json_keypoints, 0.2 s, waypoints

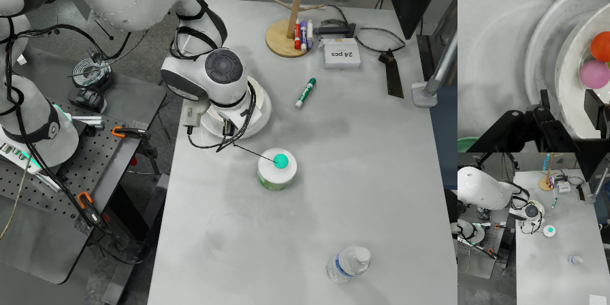R 425 235 97, -4 27 -96, -21 94 27, 39. Camera 604 -292 985, -15 43 -89, 94 34 0
{"arm": {"points": [430.0, 202.6, 212.4, 431.5, 207.2, 88.9, 418.8, 262.9, 105.0]}}

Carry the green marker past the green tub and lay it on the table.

{"arm": {"points": [449.5, 207.7, 255.6, 451.4, 210.5, 132.0, 432.5, 265.2, 147.4]}}
